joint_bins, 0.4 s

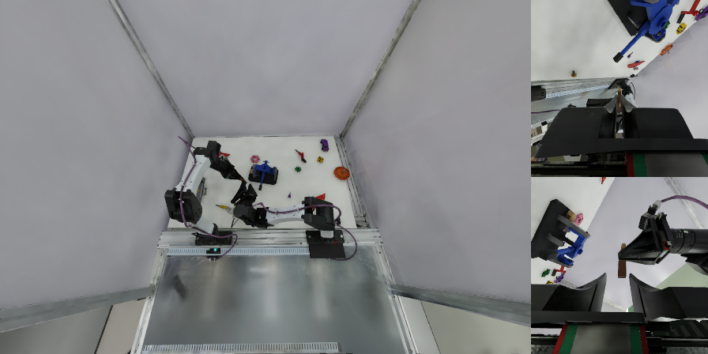R joints 82 109 67 18 61 -105, 227 114 219, 93 32 -20, -4 60 80, 45. L joints -7 94 84 -71 36 -48, 277 147 212, 5 -61 -79, 60 -62 51, 5. Camera -146 2 970, 49 1 -87, -1 -100 -2

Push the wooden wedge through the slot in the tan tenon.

127 129 129 128 128 128 92 128 128 128 128 128 128 0
